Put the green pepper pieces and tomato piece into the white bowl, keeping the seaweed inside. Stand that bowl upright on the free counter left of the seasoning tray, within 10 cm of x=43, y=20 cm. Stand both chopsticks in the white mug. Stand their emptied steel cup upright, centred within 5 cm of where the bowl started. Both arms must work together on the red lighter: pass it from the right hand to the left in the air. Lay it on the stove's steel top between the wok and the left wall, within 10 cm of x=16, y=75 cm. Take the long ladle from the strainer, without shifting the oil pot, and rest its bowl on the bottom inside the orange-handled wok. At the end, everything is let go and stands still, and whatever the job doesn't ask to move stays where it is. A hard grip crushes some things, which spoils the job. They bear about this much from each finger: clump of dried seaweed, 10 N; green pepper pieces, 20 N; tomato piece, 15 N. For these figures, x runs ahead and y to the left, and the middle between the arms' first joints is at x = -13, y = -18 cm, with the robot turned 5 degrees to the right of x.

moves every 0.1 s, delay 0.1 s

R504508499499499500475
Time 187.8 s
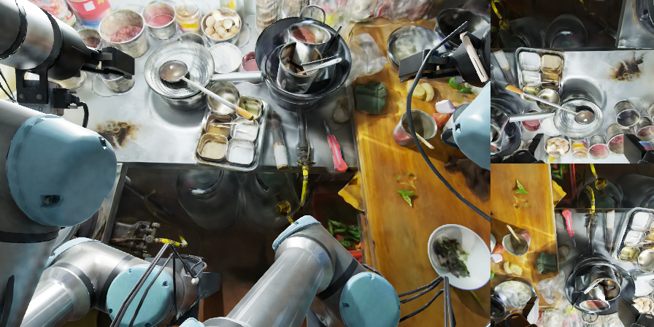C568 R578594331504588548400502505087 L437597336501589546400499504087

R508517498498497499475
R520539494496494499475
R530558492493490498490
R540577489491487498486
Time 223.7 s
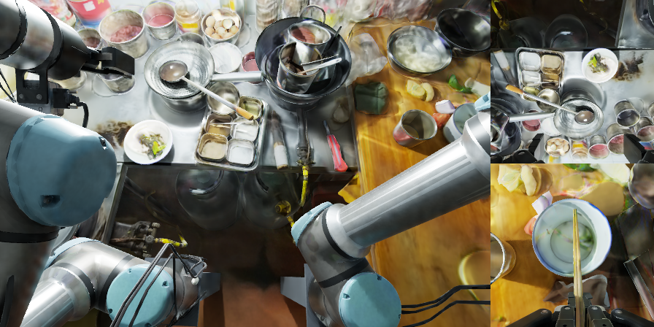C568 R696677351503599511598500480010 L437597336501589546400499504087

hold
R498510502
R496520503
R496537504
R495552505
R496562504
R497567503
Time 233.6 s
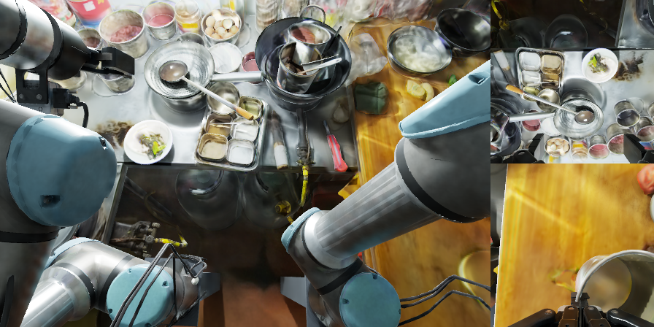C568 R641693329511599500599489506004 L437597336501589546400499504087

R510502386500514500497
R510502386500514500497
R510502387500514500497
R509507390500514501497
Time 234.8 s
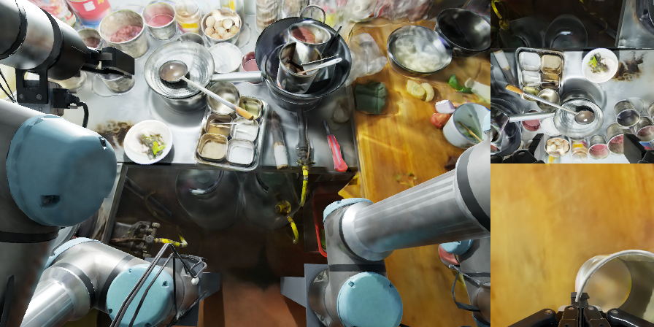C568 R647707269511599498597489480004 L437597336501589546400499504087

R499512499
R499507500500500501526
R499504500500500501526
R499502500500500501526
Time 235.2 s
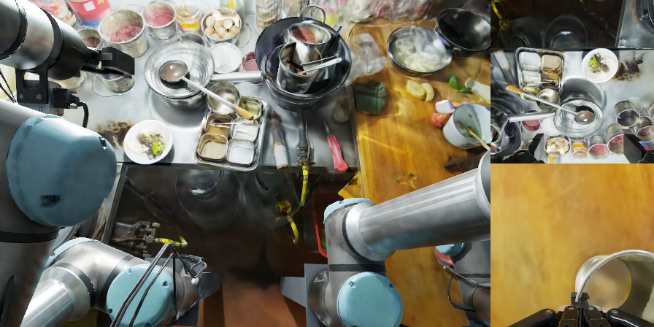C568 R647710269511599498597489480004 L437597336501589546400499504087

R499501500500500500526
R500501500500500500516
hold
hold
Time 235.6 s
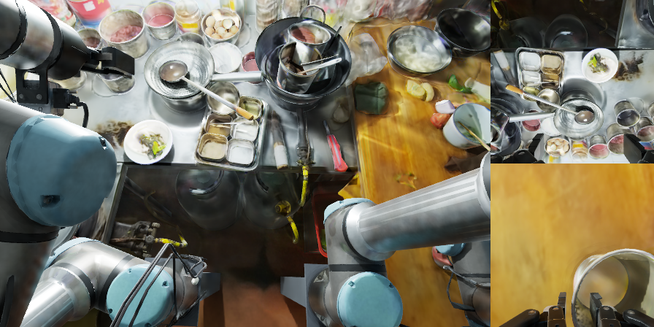C568 R646711269510599498597489480030 L437597336501589546400499504087

hold
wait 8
R499487500
R499475500
R502453511501503499500
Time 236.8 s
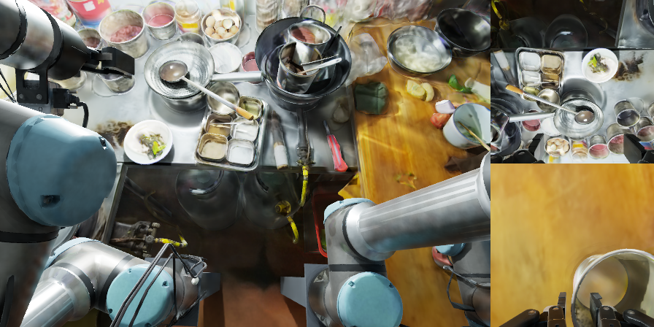C568 R646710269510599498597489480030 L437597336501589546400499504087

R505436523502506498500
R511442551504513495529
R515454575505519493529
R518469595507525491529
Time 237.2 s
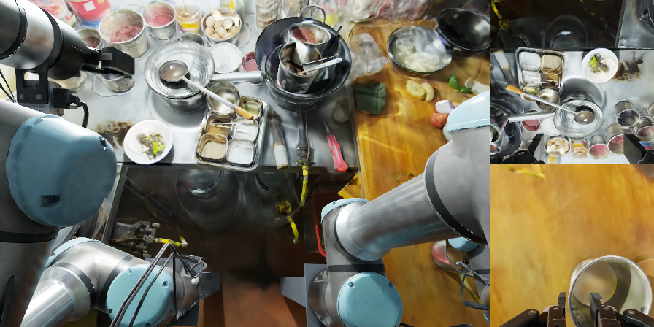C568 R647698274512599498596488475030 L437597336501589546400499504087

R520480607507528490529
R521488614508530490517
R522491618509531489500
R522493620509532489500
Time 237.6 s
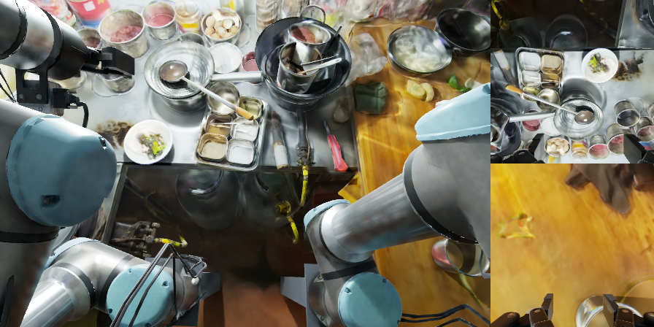C568 R653692301520598500585482451059 L437597336501589546400499504087

R522494621509532489500
R521494621509532489500
R521494621509532489500
R521494620509532488500
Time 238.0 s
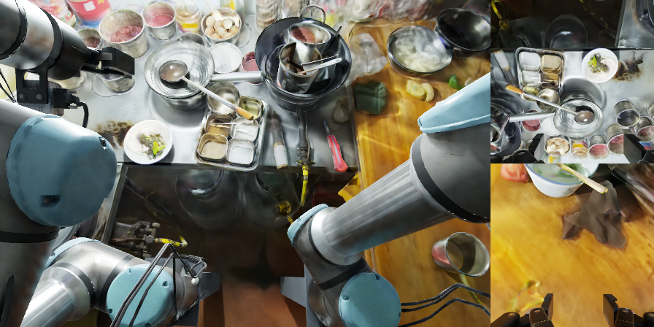C568 R658691326528596501570480431059 L437597336501589546400499504087

R521495620509532488500
R520495620509532488500
R520495620509532489500
R520506617509531489500
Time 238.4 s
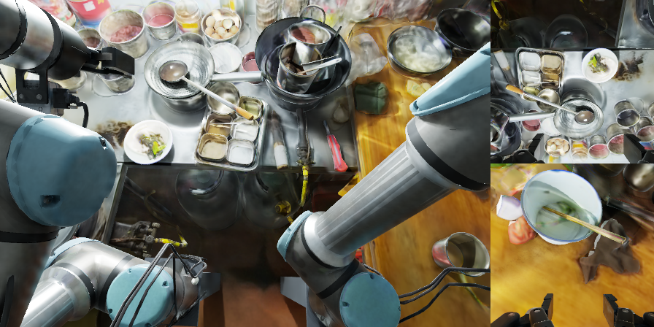C568 R664689354538593498547480414059 L437597336501589546400499504087

R521516615508530490500
R518543590506523492500
R515567566505517494500
R511572541503511496500
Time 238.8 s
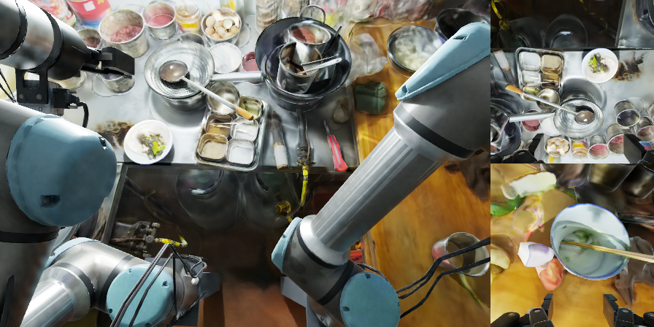C568 R670695383545589494521483404059 L437597336501589546400499504087

R508571523502506498500
R505551512501503499500
R503533506
R501519503
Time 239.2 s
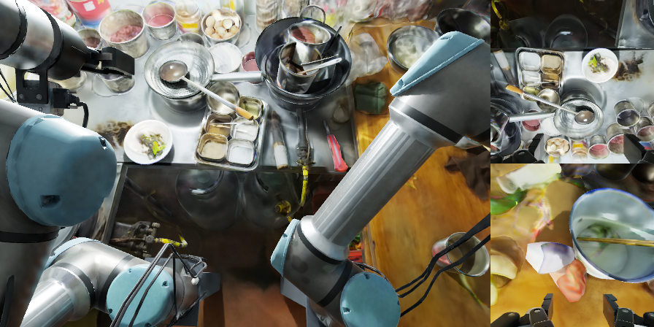C568 R671709388546589493516484403059 L437597336501589546400499504087

R501509502
R500505501
R500502501
hold
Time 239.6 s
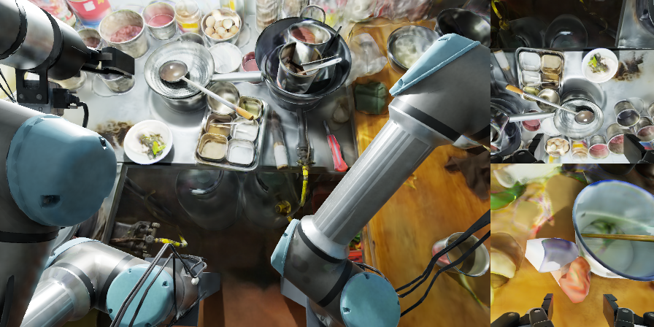C568 R672713388546589493516484403059 L437597336501589546400499504087

hold
hold
hold
hold
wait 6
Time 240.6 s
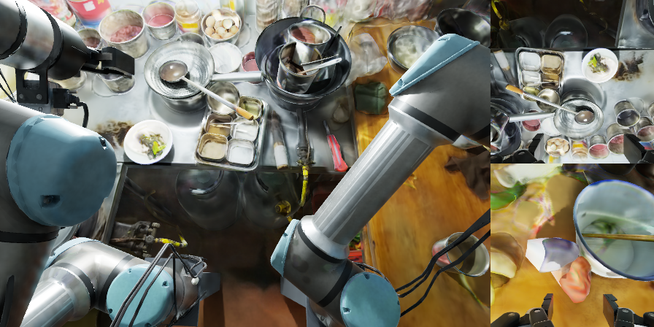C568 R672712388546589493516484403059 L437597336501589546400499504087

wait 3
R505511499
R510522498
R516533497
R521541497
R520538497
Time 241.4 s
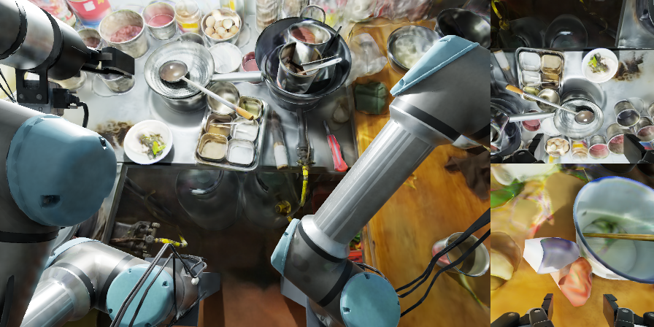C568 R673716388546589493516484403059 L437597336501589546400499504087

R517534498
R512524498
R508515499
R504509499
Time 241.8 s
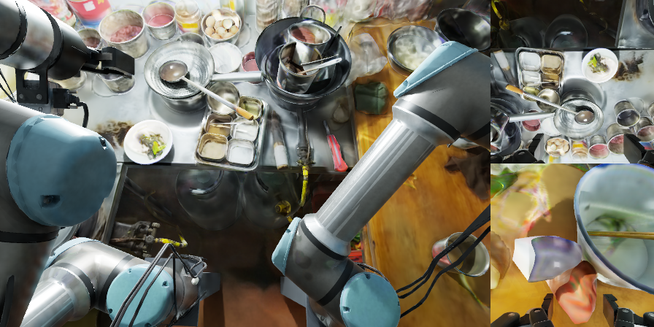C568 R677724387546589493516484403059 L437597336501589546400499504087

R502505500
R501503500
R501503500
R501502500
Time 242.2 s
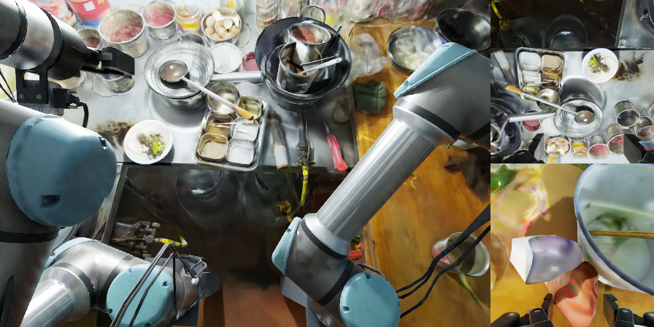C568 R678725387546589493516484403059 L437597336501589546400499504087

hold
hold
hold
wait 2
R500499500500499500481
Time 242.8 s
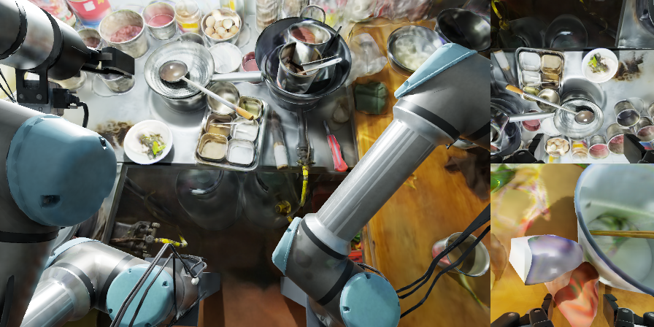C568 R678726387546589493516484403059 L437597336501589546400499504087

R500499500500499500481
R500499500500499500481
hold
R499500499500500500493
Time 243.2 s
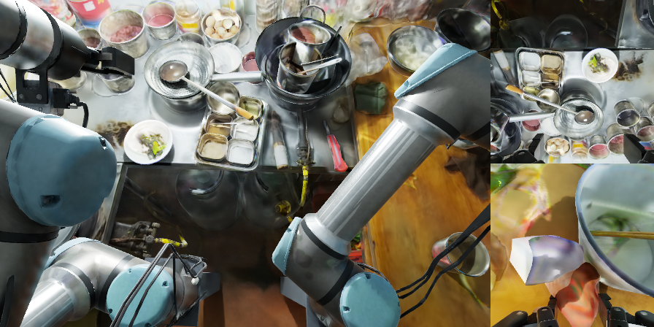C568 R678726388546589493516484403040 L437597336501589546400499504087

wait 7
R497492501
R493485502
R487475503
R483467503
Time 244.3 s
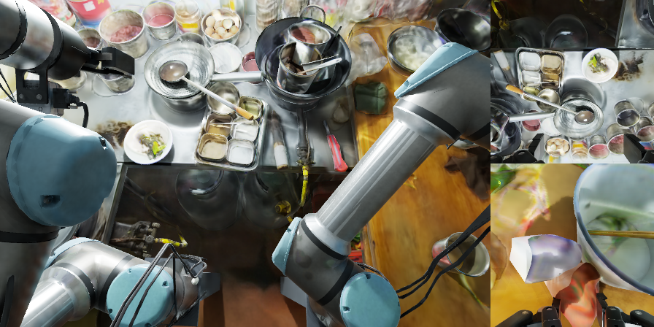C568 R678724387546589493516484403040 L437597336501589546400499504087

R477451504
R472437504
R476435503
R482438502
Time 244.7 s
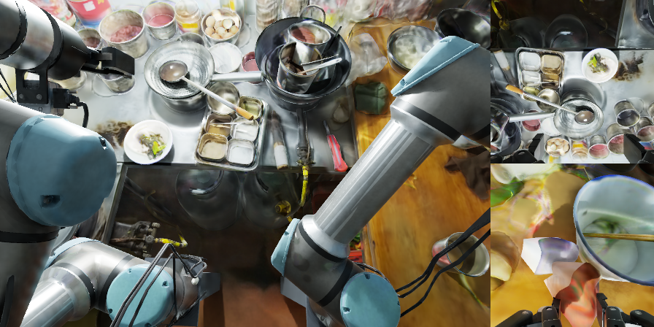C568 R673714388546589493516484403040 L437597336501589546400499504087

R489455501
R494470501
R497483501
R499491501
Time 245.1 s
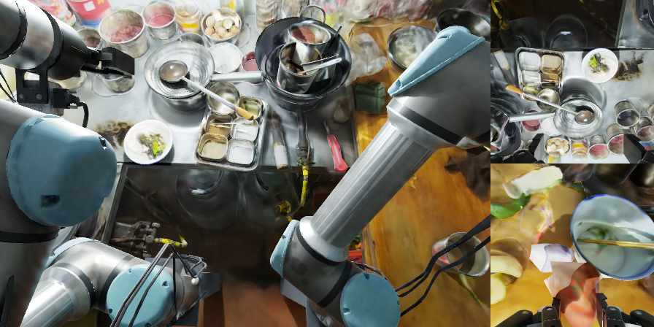C568 R669702388546589493516484403040 L437597336501589546400499504087

R500496501
R500498501
hold
hold
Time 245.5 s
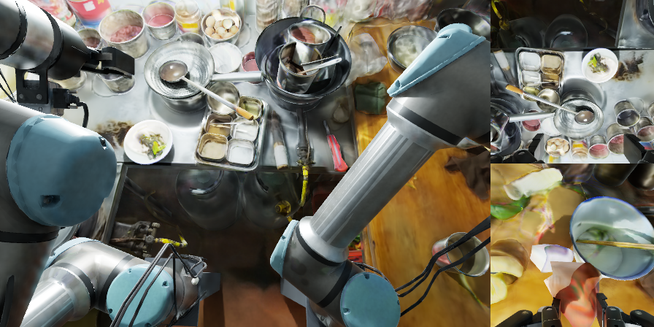C568 R669701389546589493516484403040 L437597336501589546400499504087

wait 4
R500487500
R500474499
R479463491500499500500
R458455482500498500500
R432464471500496500500
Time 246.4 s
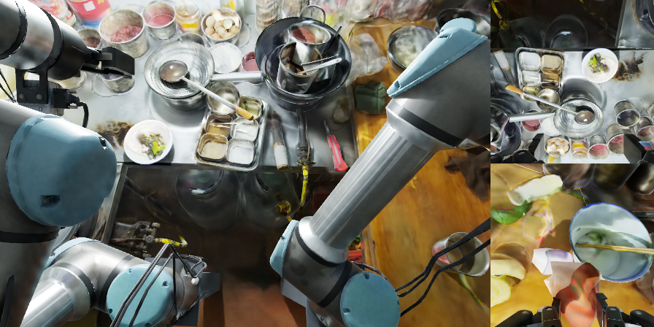C568 R667694388546588494517484403040 L437597336501589546400499504087

R412475462500495500500
R400485457500495500500
R393492454500495500500
R390496452499495500500
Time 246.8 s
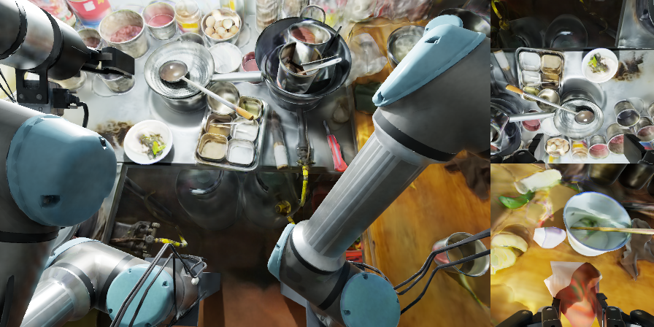C568 R649688381546588495520485403040 L437597336501589546400499504087

R388498451499494500500
R388499451499494500500
R388499451500494500500
R388499450500494500500
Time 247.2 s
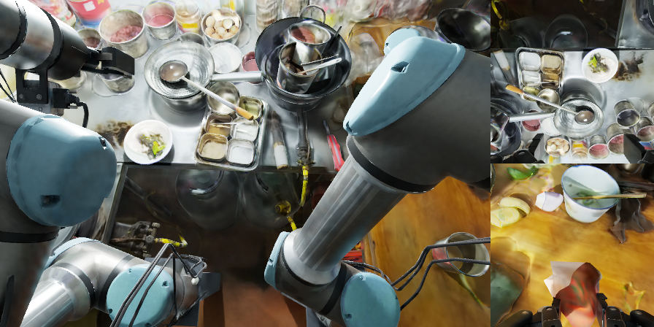C568 R619686369547588498525484405040 L437597336501589546400499504087

R388499450500494500500
R388499450500494500500
R388499450500494500500
R387500451499494500500
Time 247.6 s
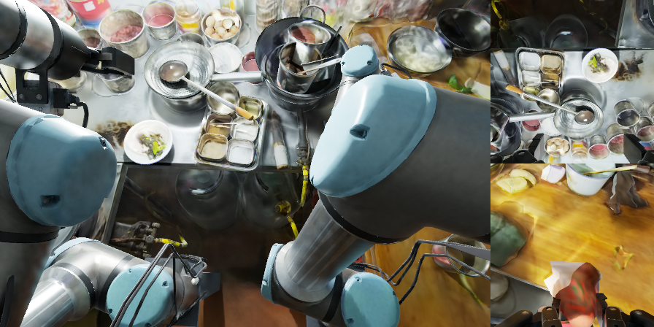C568 R595686359547588500529485406040 L437597336501589546400499504087

R387501452499494500500
R387502455499494500500
R386503457499493500500
R385504459500492500500
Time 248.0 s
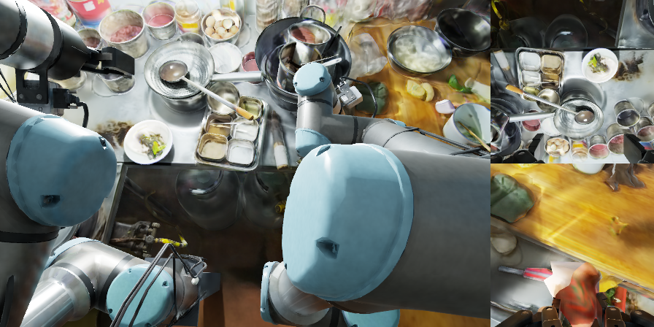C568 R564686348547588503535484408040 L437597336501589546400499504087

R385505462500491500500
R384507465500491500500
R383508467499490500500
R382509472500490500500
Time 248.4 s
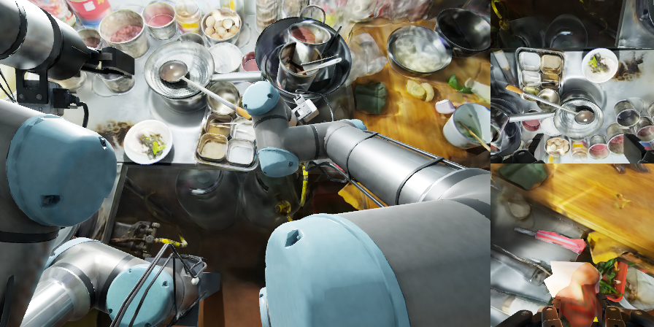C568 R540687340546588506541485410040 L437597336501589546400499504087

R381512474499489500500
R381513478499488500500
R381515481499487500500
R380516483499487500500
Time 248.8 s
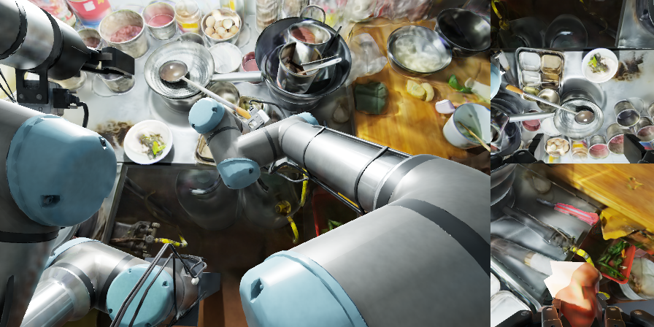C568 R512689335546588510549484414040 L437597336501589546400499504087

R380517485500486500500
R380518488500486500500
R380519490500486500500
R380521498500485500500
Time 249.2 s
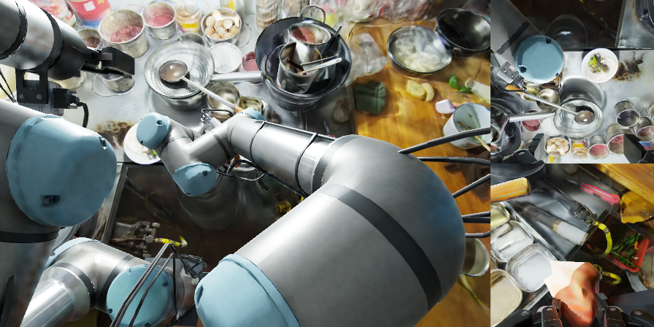C568 R483692332544589515558485420040 L437597336501589546400499504087

R381522505499485499500
R383524517499484499500
R386526527499483499500
R391527540500482500500
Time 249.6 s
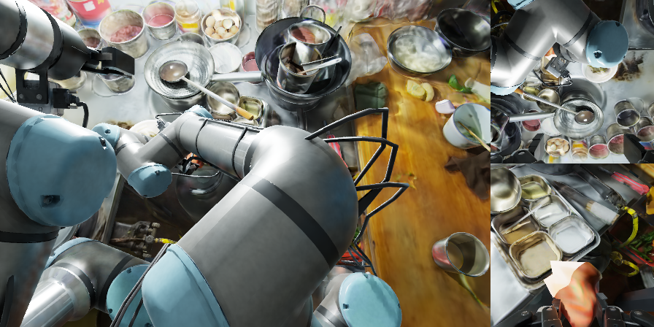C568 R454697334542588520568484428040 L437597336501589546400499504087

R396529551500482500500
R402530561500482500500
R406530568500482499500
R411530571500482499500
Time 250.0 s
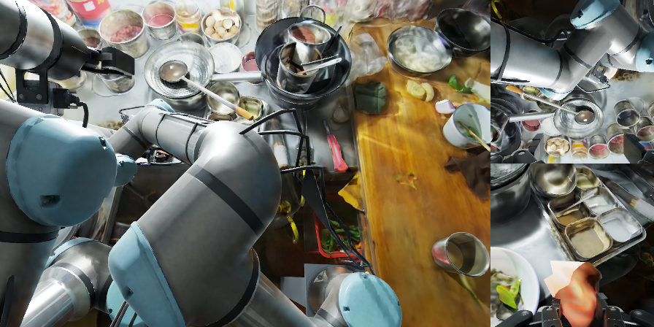C568 R428703345538589527578485439040 L437597336501589546400499504087

R414530572500482499500
R427526562499485499500
R440523551499487500500
R460517534499491500500
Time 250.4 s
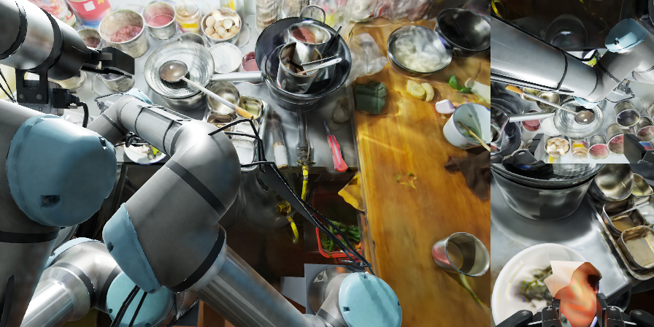C568 R407709362534588532586484451040 L437597336501589546400499504087

R476512521499495500500
R488508511
R495505505
R499504502
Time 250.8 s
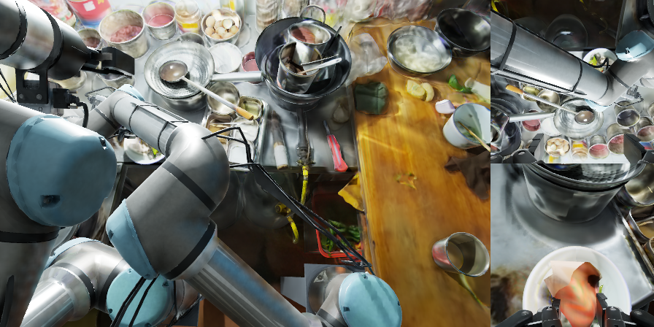C568 R399712369532589533589485456040 L437597336501589546400499504087

R501503501
R502503500
R502502500
hold
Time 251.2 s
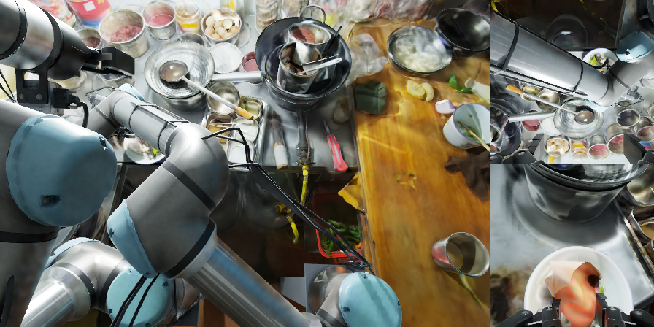C568 R399712369532589533589484456040 L437597336501589546400499504087

hold
hold
hold
hold
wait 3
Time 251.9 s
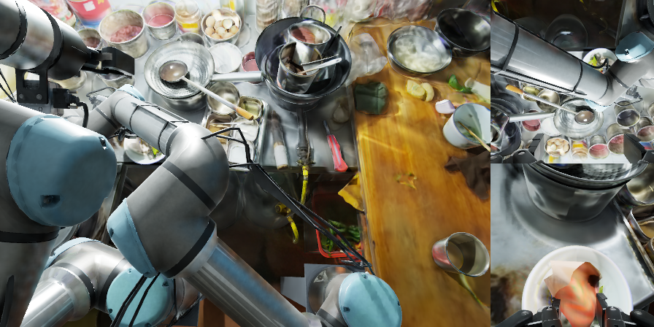C568 R400713369533589533588484456040 L437597336501589546400499504087

R499498500
R498508502
R498517503
R498534504
R498550504
R499556504
R500558503
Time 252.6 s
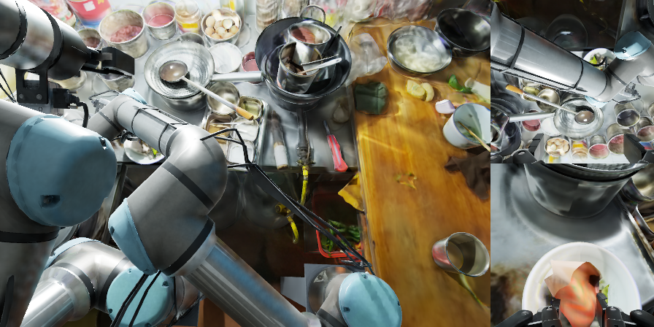C568 R399719370532589533588484456040 L437597336501589546400499504087

R500549502
R500540501
R500528501
R500518501
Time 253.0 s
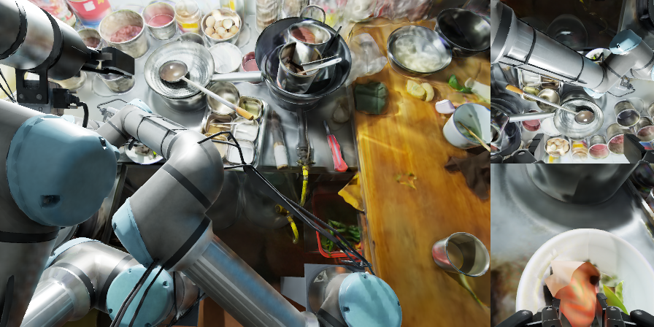C568 R399731370532589533588484456040 L437597336501589546400499504087

R501511501500500499514
R501506501500500499514
R501504500500500500514
R501503500500500500514
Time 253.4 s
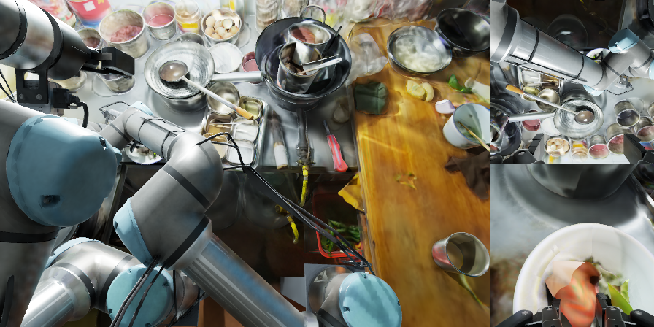C568 R399734370532589533588484456045 L437597336501589546400499504087

R500502500500500500505
hold
hold
hold
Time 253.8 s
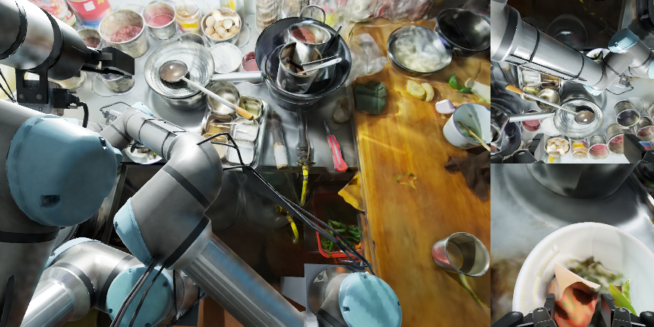C568 R399735370532589533588484456054 L437597336501589546400499504087

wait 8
R496488496
R492478492
R488461485
R483447479
